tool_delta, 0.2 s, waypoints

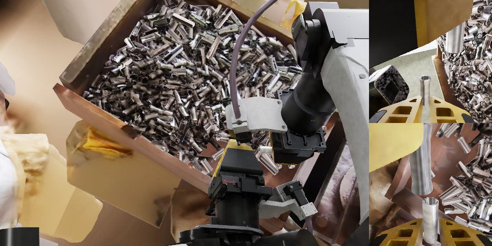R 145 586 194, -16 97 -19, -3 19 98, 14. L 73 554 183, 3 17 99, -19 97 -16, 5. Camera 702, 0 93 37, 100 0 0

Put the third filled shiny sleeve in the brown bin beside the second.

R505497483495501498486 L507503501501497499495
